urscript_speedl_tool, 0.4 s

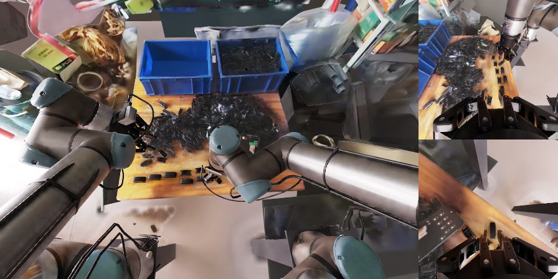R 48 725 216, 0 100 0, -77 0 -64, 30. L -187 595 290, 53 85 2, 3 0 -100, 38. Camera 768, 2 89 46, 100 -2 0

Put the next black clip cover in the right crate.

speedl(in_tool([-0.008, 0.005, 0.029, 0.00, 0.00, -0.04]), a=5) # right
rq_move(168) # right
speedl(in_tool([0.000, 0.000, 0.000, 0.00, 0.00, 0.00]), a=5) # left
rq_move(144) # left
